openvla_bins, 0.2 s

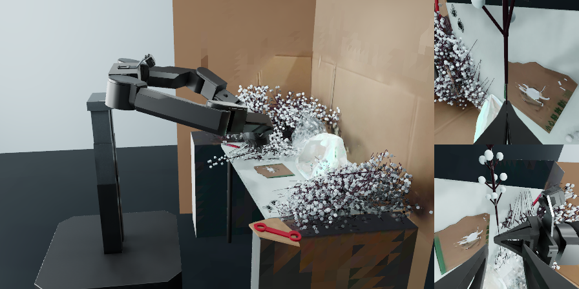R 164 -9 1852, -17 42 89, -31 -88 36, 41. L 196 27 1930, 31 88 -35, -22 42 88, 0. Camera 787, 0 -94 -34

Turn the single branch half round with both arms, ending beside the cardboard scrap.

126 130 136 129 126 126 103 127 128 128 127 128 128 0
